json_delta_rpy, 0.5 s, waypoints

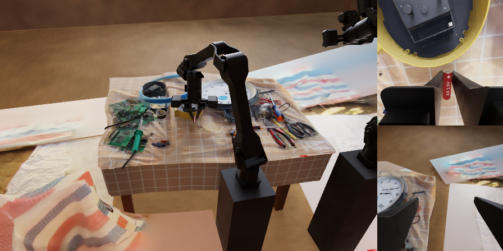R 353 -231 309, 80 -1 -60, -1 -100 1, 86. L 357 329 35, -2 -1 -100, -25 -97 2, 10. Camera -580 542 677, 80 -16 -58, -20 -98 0

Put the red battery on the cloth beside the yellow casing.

{"right": {"position": {"x": 0.0, "y": 0.0, "z": 0.1}}, "left": {"position": {"x": 0.0, "y": 0.5, "z": -17.3}, "rotation": {"roll": -0.3, "pitch": 0.4, "yaw": -0.4}, "grip": 0.05}}
